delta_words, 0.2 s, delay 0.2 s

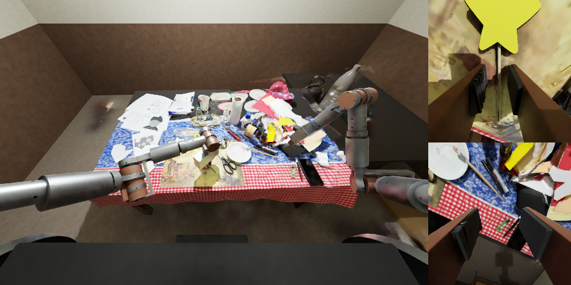R 403 557 445, -11 98 18, 86 0 51, 45. L -32 750 419, 0 100 1, 69 -1 72, 23. Base. Head 0 52. Camera 769, 1 79 61, 100 -1 0

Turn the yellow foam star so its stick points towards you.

R right 0 tipaway 0 close 1 L right 0 tipaway 0 close 6 B500500500
